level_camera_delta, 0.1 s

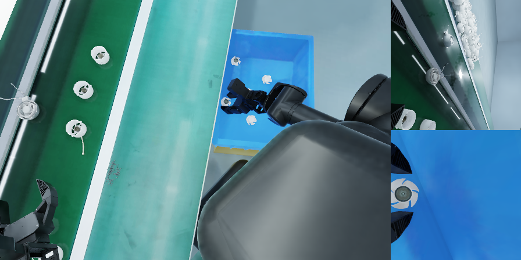R 136 1026 354, -50 82 27, 47 0 88, 54. L -440 635 -4, -49 28 82, 86 1 51, 94. Camera 766, 0 98 22, 100 0 0

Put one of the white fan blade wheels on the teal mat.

R500500500500500500485
